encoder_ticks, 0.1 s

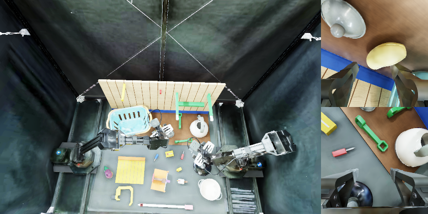R joints 12 -22 58 -39 52 72, 56 -242 78, 46 23 -86, 76 -60 25, 64. L joints 8 40 -15 -137 -76 46, 204 -2 40, 65 15 -74, -49 83 -26, 54. Camera -216 12 1228, 44 -1 -90, 2 -100 2
2184,1803,2711,1603,2638,2865,64,2137,2506,1877,493,1188,2569,54

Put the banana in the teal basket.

2184,1803,2711,1603,2638,2865,64,2130,2518,1877,494,1187,2570,52
